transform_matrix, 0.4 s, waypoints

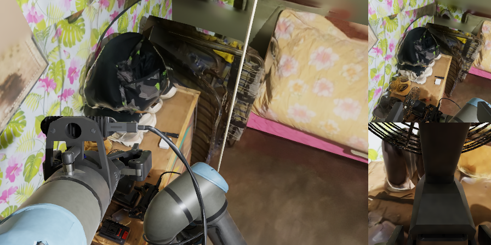R 376 201 28, 19 89 -41, 98 -22 0, 88. L 217 79 814, 70 13 -70, 18 -98 0, 87. Camera -9 -90 1313, 51 9 -85, 18 -98 0
right matrix: 0.094 0.976 0.195 0.376 0.403 -0.216 0.889 0.201 0.910 -0.005 -0.414 0.028; gripper: 0.088
left matrix: 0.694 0.176 0.698 0.217 0.121 -0.984 0.128 0.079 0.710 -0.004 -0.704 0.814; gripper: 0.087

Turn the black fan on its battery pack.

right matrix: 0.096 0.976 0.196 0.377 0.404 -0.218 0.889 0.205 0.910 -0.006 -0.415 0.027
left matrix: 0.693 0.176 0.699 0.217 0.121 -0.984 0.128 0.079 0.711 -0.004 -0.704 0.814
